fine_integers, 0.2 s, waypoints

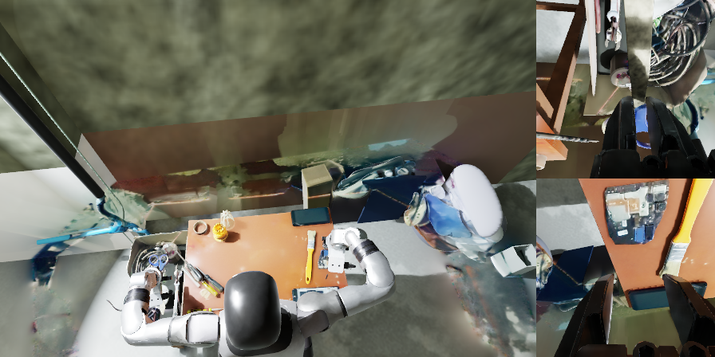R 252 -262 100, 25 -4 -97, 20 98 1, 38. L 249 353 5, 40 12 -91, -11 99 8, 10. Camera -158 -28 1165, 56 -3 -83, -10 -100 -2
25180,-26159,10048,2886,28726,-284,3841,24928,35300,547,-1324,27196,1452,971

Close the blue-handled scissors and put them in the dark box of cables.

25179,-26163,10047,2907,28720,-297,3870,24324,36528,-6574,334,26818,1500,0
